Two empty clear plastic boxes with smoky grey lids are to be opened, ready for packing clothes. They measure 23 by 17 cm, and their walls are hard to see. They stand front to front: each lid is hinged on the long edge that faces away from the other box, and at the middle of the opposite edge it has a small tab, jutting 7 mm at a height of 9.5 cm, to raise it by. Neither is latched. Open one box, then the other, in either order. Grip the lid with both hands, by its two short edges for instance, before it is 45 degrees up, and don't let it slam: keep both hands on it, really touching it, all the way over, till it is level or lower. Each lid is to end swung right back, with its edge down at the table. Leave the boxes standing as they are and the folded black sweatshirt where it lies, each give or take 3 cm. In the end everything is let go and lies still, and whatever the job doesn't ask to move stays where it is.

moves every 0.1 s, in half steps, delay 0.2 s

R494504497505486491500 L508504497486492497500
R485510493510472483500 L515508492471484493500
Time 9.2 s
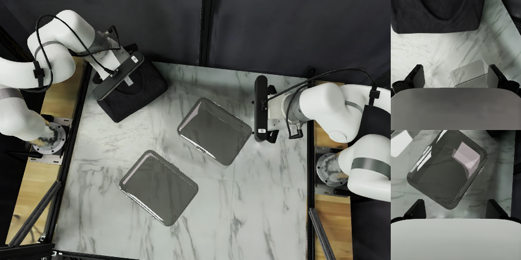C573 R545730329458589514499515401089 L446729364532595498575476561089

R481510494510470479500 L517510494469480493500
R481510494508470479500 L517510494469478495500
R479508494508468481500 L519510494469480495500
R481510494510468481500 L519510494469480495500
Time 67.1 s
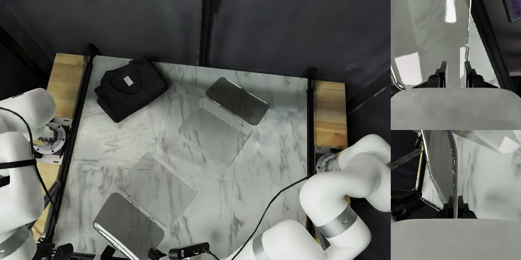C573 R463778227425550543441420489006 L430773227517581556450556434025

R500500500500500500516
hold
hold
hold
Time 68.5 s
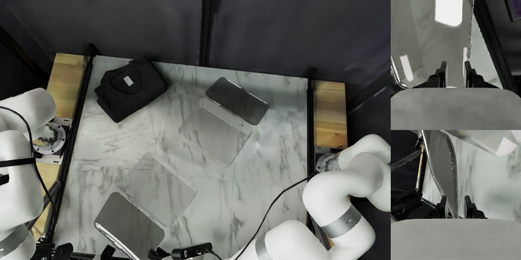C573 R466776226425550543441420490026 L430771228517581556450556434025

R524484504 L504484504
R522482504 L504482504
R522482504 L504482504
R519480506 L504482504
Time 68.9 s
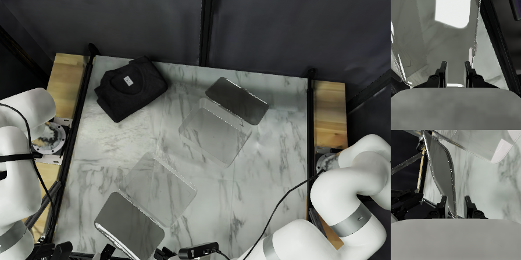C573 R471773227425550543441420490026 L431767229517581556450556434025

R517476506 L504482504
R517476506 L504482504
R517476506 L504482504
R513476507 L504482504
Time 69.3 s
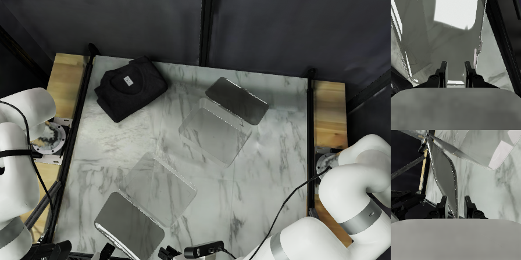C573 R474769228425550543441420489026 L432764230517581556450556434025

R509472507 L504482504
R507472505 L504482504
R507472505 L504482504
R507472505 L504482504
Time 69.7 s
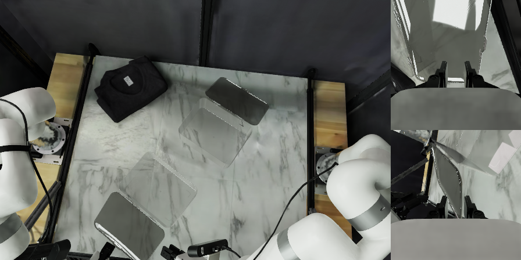C573 R476763230425550543441420489026 L432760231517581556450556434025

R505472506 L504482502
R502482504 L502488500
R500492502 L502496500
hold
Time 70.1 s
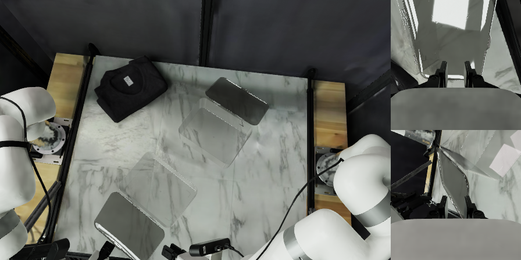C573 R477758230424550542441420489026 L433757231517581556450556434025

hold
hold
hold
hold
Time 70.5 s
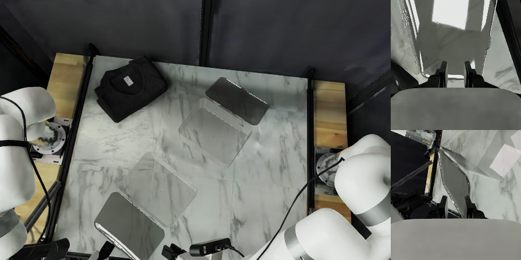C573 R477758230425550542441420489026 L433757231517581556450556434025

hold
hold
hold
hold
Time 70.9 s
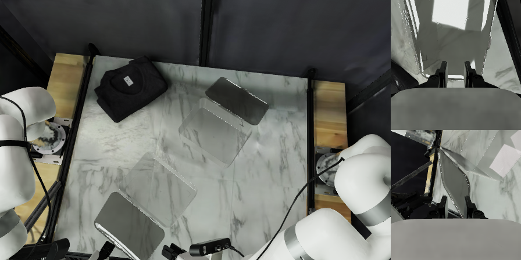C573 R477758230425550543441420489026 L433757231517581556450556434025

hold
hold
hold
hold
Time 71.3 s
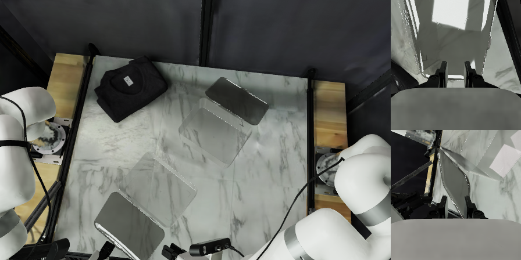C573 R477758230425550543441420489026 L433757231517581556450556434025

done
